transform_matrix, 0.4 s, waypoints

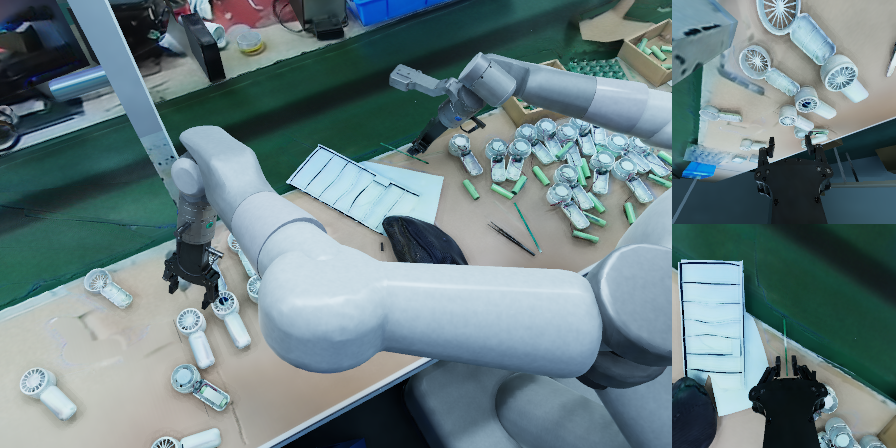R 535 56 42, 34 22 -91, 53 -85 -1, 20. L 408 608 110, -20 39 -90, -79 -60 -8, 57. Camera -8 545 903, 45 -24 -86, -48 -88 0
right matrix: 0.774 0.533 0.341 0.535 0.484 -0.846 0.222 0.056 0.407 -0.007 -0.913 0.042; gripper: 0.020
left matrix: 0.575 -0.794 -0.196 0.408 -0.700 -0.602 0.385 0.608 -0.424 -0.085 -0.902 0.110; gripper: 0.057

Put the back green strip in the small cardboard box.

right matrix: 0.770 0.540 0.340 0.554 0.491 -0.842 0.225 0.066 0.408 -0.007 -0.913 0.021; gripper: 0.016
left matrix: 0.575 -0.794 -0.196 0.407 -0.700 -0.602 0.385 0.608 -0.423 -0.085 -0.902 0.110; gripper: 0.058
